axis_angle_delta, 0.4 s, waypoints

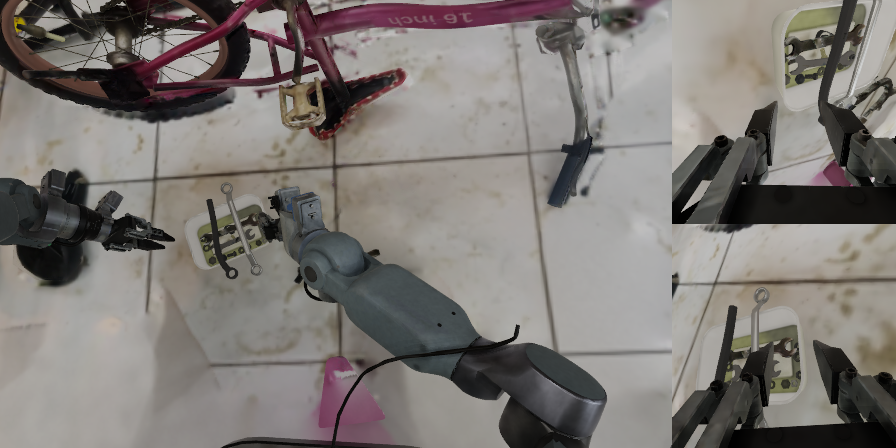R 486 140 114, 46 54 -70, 36 -84 -41, 35. L 420 356 120, -3 -54 -84, 34 -80 50, 35. Camera 230 -118 1084, 23 12 -97, 3 -99 -12

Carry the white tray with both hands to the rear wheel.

right position: -0.3 0.2 1.4; rotation: 0.95 -0.31 0.10 0.9; gripper: 3.6
left position: 0.1 -0.1 1.1; rotation: -0.87 -0.45 -0.19 0.3; gripper: 3.6
